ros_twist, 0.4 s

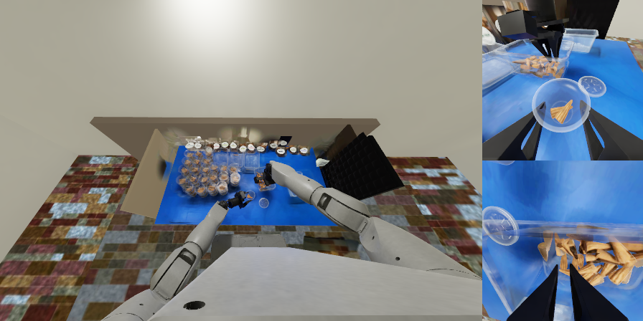R 517 -139 39, -14 0 -99, 97 20 -13, 19. L 420 -5 43, 40 -85 -34, -90 -43 0, 56. Base. Camera 160 58 1001, 50 0 -86, 0 -100 0

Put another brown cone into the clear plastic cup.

right_twist: {linear: {x: 0.002, y: 0.000, z: -0.036}, angular: {x: 0.00, y: -0.01, z: 0.00}}
right_gripper: {position: 0.020}
left_twist: {linear: {x: 0.000, y: 0.000, z: 0.000}, angular: {x: 0.00, y: 0.00, z: 0.00}}
left_gripper: {position: 0.053}
cmd_vel: {linear: {x: 0.000, y: 0.000}, angular: {z: 0.000}}
